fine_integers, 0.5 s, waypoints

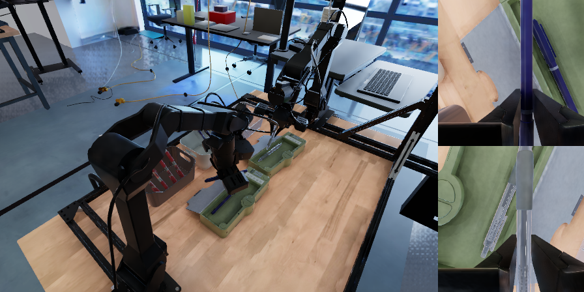R 35 -160 102, 12 17 -98, 95 27 16, 10. L 43 126 104, 10 -20 -97, -89 43 -18, 8. Camera -258 517 629, 49 -59 -64, -77 -63 0
3462,-16027,10196,-18600,-24957,-3295,978,4335,12562,10433,16343,-26414,3506,775

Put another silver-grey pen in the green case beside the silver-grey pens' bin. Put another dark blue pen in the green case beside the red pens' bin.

1096,-14752,9267,-21363,-21020,-2878,0,1110,13993,9334,19350,-22984,3066,0
